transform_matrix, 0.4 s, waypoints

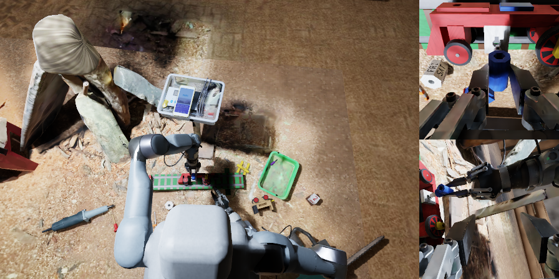R 281 -40 298, 81 55 -19, 34 -17 93, 50. L 395 78 158, -35 0 -94, 6 -100 -2, 20. Camera 25 -30 1568, 40 1 -92, 3 -100 0
right matrix: -0.476 0.337 0.812 0.281 0.817 -0.174 0.551 -0.040 0.327 0.925 -0.193 0.298; gripper: 0.050
left matrix: 0.936 0.060 -0.347 0.395 0.064 -0.998 0.000 0.078 -0.346 -0.022 -0.938 0.158; gripper: 0.020

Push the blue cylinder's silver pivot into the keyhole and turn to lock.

right matrix: -0.476 0.338 0.812 0.281 0.816 -0.175 0.551 -0.040 0.328 0.925 -0.193 0.298
left matrix: 0.940 0.050 -0.338 0.397 0.054 -0.999 0.004 0.080 -0.338 -0.022 -0.941 0.151; gripper: 0.000
